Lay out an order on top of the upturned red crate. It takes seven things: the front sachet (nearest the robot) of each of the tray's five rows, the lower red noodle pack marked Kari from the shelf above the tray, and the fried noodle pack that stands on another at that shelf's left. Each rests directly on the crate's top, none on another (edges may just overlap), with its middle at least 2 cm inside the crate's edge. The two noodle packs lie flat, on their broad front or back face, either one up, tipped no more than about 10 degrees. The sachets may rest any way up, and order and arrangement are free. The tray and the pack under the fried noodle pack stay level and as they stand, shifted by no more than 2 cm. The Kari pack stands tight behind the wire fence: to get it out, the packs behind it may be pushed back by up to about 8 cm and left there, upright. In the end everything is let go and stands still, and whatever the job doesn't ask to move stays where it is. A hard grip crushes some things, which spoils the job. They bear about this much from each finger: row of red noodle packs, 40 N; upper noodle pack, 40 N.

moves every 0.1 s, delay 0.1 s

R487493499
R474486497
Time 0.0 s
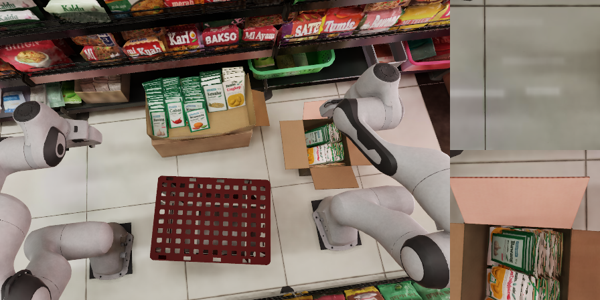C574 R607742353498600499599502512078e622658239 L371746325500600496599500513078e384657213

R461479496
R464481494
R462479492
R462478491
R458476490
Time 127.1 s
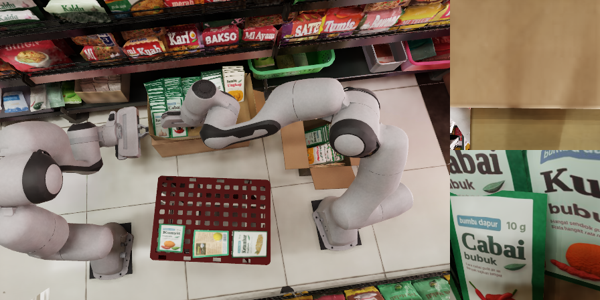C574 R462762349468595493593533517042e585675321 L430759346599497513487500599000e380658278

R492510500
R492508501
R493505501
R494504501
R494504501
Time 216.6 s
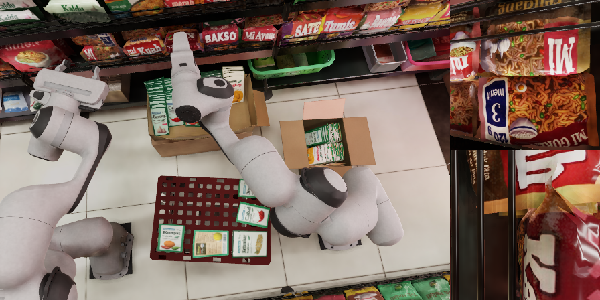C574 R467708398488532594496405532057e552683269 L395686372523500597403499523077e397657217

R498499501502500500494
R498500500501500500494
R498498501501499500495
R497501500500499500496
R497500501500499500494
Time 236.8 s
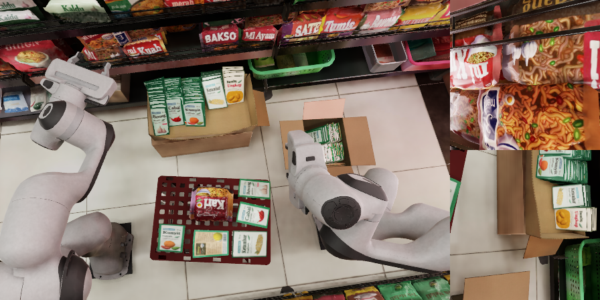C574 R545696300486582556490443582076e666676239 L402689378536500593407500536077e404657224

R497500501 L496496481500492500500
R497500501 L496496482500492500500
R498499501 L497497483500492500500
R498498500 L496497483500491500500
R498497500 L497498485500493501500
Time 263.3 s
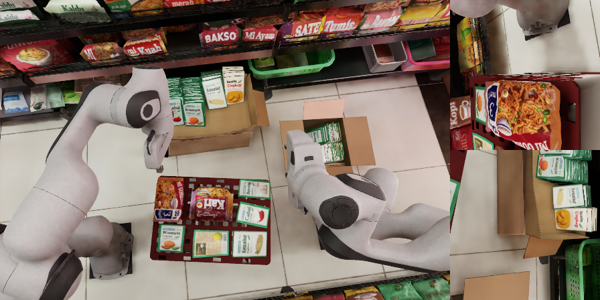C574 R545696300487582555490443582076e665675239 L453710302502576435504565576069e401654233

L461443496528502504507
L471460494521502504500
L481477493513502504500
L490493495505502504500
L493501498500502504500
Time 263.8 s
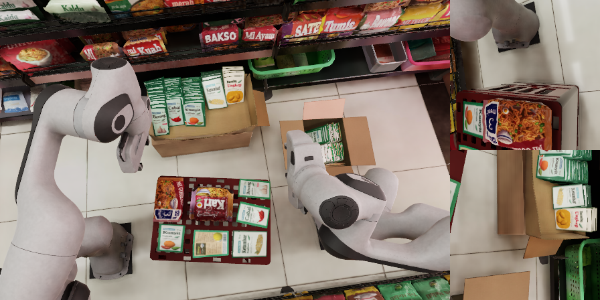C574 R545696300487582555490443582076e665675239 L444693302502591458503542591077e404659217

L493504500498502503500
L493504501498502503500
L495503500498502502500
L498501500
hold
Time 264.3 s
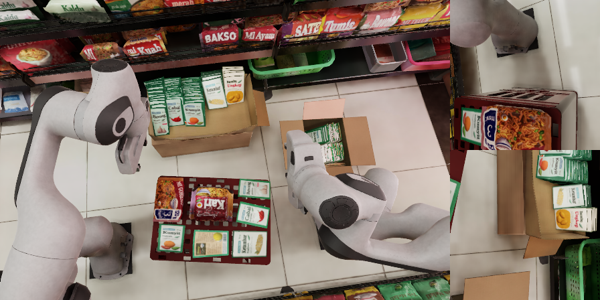C574 R545696300487582555490443582076e665675239 L442694302499591459503541591077e404659216

hold
L500498500
L500497500
L501498500
L501498500
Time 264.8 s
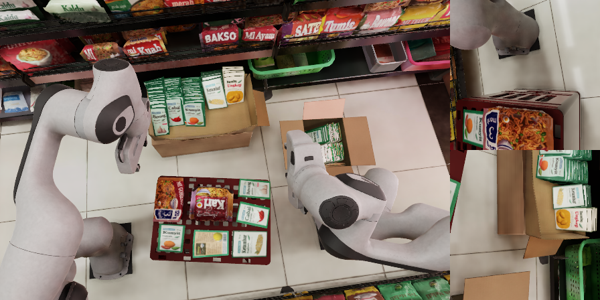C574 R545696300487582555490443582076e665675239 L442695302498590457504543590077e403659217

L501498500
L501498500
L501498500
hold
hold
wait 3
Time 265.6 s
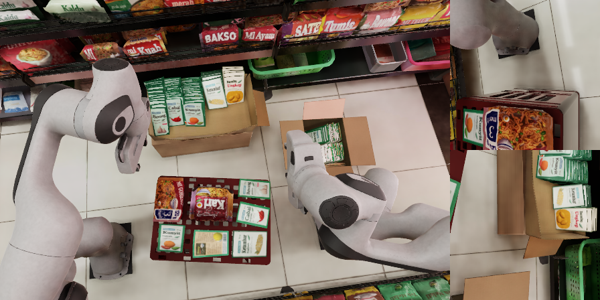C574 R545696300487582555490443582076e665675239 L442694302498591458504542591077e402659217

hold
hold
hold
hold
hold
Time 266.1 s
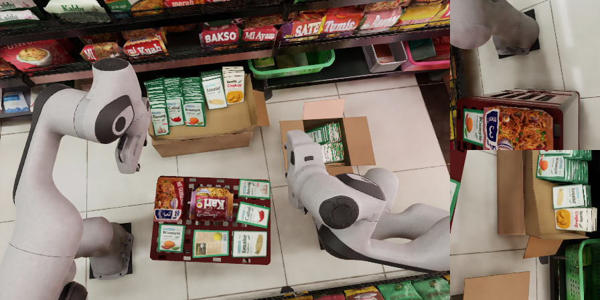C574 R545696300487582555490443582076e665675239 L442694302498591458504542590077e402659217

hold
hold
hold
hold
hold
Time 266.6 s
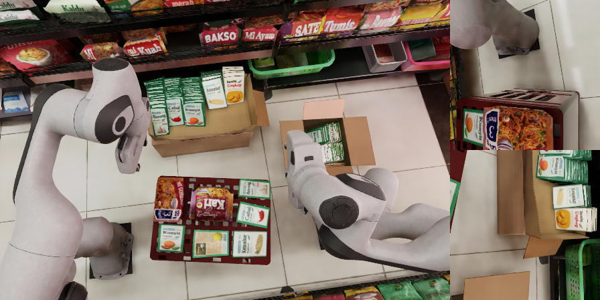C574 R545696300487582555490443582076e665675239 L442694302498591458504542590077e402659217

hold
hold
hold
hold
hold
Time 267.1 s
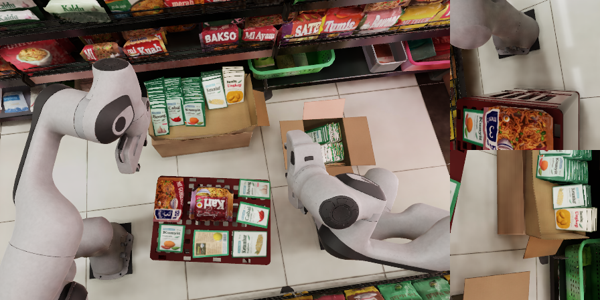C574 R545696300487582555490443582076e665675239 L442694302498591458504542590077e402659217

done
